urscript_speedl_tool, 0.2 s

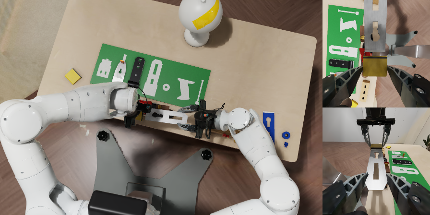R 66 1247 218, -85 51 13, 14 -1 99, 50. L -112 1243 242, 10 100 0, -13 2 -99, 58. Camera 1413, -1 98 21, 100 1 0

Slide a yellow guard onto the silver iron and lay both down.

speedl(in_tool([0.000, 0.000, 0.000, 0.00, 0.00, 0.00]), a=5) # right
rq_move(140) # right
speedl(in_tool([0.034, -0.001, -0.001, -0.01, -0.03, 0.03]), a=5) # left
rq_move(116) # left
